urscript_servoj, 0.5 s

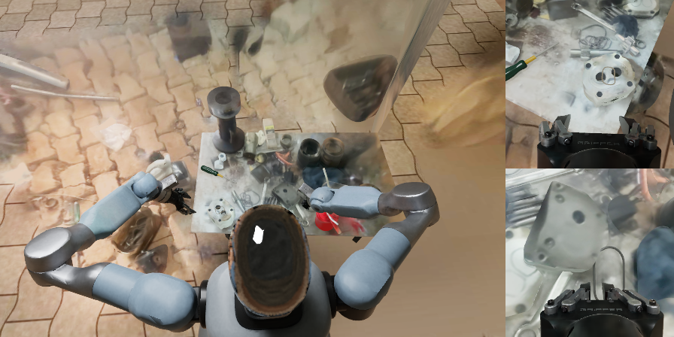R joints 15 41 -91 92 76 -29 22, 504 -249 30, 42 4 -90, 67 -68 29, 18. L joints -30 -21 83 -96 -44 25 41, 452 265 177, 14 -40 -91, -94 -33 0, 72. Camera -104 27 1370, 51 -2 -86, -7 -100 -2
servoj([0.2664, 0.7228, -1.5934, 1.6096, 1.3268, -0.5006, 0.3771]) # right
rq_move(212) # right
servoj([-0.5254, -0.3716, 1.4456, -1.6696, -0.7669, 0.4403, 0.7241]) # left
rq_move(77) # left

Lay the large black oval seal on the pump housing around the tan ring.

servoj([0.2784, 0.7466, -1.6307, 1.5884, 1.3393, -0.4726, 0.3728]) # right
rq_move(255) # right
servoj([-0.5494, -0.3433, 1.4495, -1.6360, -0.7456, 0.4126, 0.7803]) # left
rq_move(58) # left
